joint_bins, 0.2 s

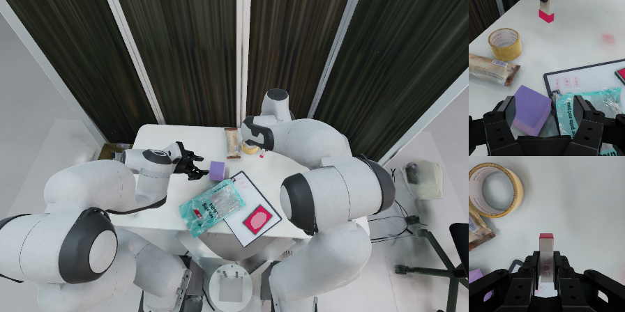R joints 19 7 -6 -130 4 136 -13, 517 -125 171, -1 3 -100, -38 -92 -2, 13. L joints -25 -20 24 -163 -76 144 83, 397 134 194, 32 -69 -65, -90 -44 1, 58. Camera -81 -30 1120, 50 3 -87, 6 -100 -1

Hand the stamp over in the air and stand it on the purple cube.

134 127 129 127 128 127 163 1 124 142 131 132 99 110 154 173
